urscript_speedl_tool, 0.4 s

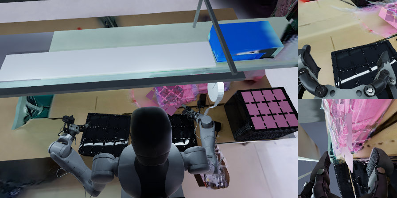R 274 1309 601, -60 37 71, 29 93 -24, 75. L -478 1079 418, 29 28 92, 95 1 -30, 121. Camera 1408, -1 88 47, 100 2 0

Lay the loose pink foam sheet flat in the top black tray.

speedl(in_tool([-0.014, 0.007, 0.102, 0.07, 0.01, 0.01]), a=5) # right
rq_move(172) # right
speedl(in_tool([0.000, 0.000, 0.000, 0.00, 0.00, 0.00]), a=5) # left
rq_move(0) # left
